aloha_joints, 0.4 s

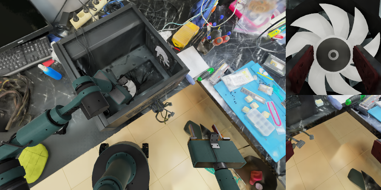R joints 76 -82 68 139 -18 -75 -158, 327 -422 127, 79 -1 -62, -1 -100 1, 86. L joints -131 -134 128 -41 4 78 -11, 510 -91 74, 24 -25 -94, -71 -70 0, 41. Camera 331 -182 651, 25 0 -97, 0 -100 0
[-2.286, -2.346, 2.240, -0.712, 0.075, 1.367, -0.188, 0.48, 1.334, -1.426, 1.179, 2.428, -0.319, -1.314, -2.761, 1.00]

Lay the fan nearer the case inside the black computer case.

[-2.270, -2.319, 2.297, -0.702, 0.040, 1.329, -0.212, 0.00, 1.334, -1.426, 1.179, 2.428, -0.319, -1.314, -2.761, 1.00]
